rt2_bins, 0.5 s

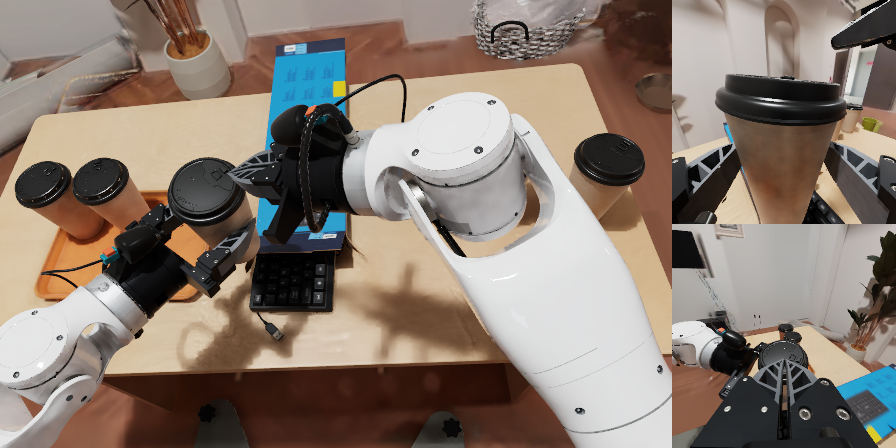R 433 -34 311, 26 91 -34, 96 -27 0, 3. L 455 18 216, 83 -54 -14, -54 -84 -2, 75. Camera 138 -210 703, 51 15 -84, 7 -99 -13

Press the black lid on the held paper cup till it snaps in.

0 135 146 124 128 128 128 248 133 131 126 127 128 168 56
